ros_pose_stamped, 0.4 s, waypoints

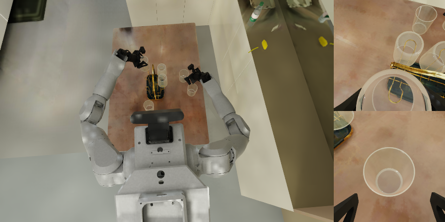R 690 -247 118, 55 44 -71, 63 -78 1, 89. L 760 95 256, 22 -66 -72, -95 -32 1, 71. Camera -33 -21 1410, 32 -2 -95, -7 -100 -1
right_pose: {position: {x: 0.6905, y: -0.2472, z: 0.1184}, orientation: {x: -0.871, y: -0.309, z: -0.363, w: 0.124}}
right_gripper: {position: 0.0895}
left_pose: {position: {x: 0.7595, y: 0.0949, z: 0.2560}, orientation: {x: 0.756, y: -0.538, z: 0.302, w: 0.220}}
left_gripper: {position: 0.0715}

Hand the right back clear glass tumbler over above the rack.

right_pose: {position: {x: 0.7106, y: -0.2289, z: 0.0923}, orientation: {x: -0.868, y: -0.311, z: -0.366, w: 0.129}}
right_gripper: {position: 0.0900}
left_pose: {position: {x: 0.7599, y: 0.0872, z: 0.2008}, orientation: {x: 0.755, y: -0.540, z: 0.300, w: 0.221}}
left_gripper: {position: 0.0573}
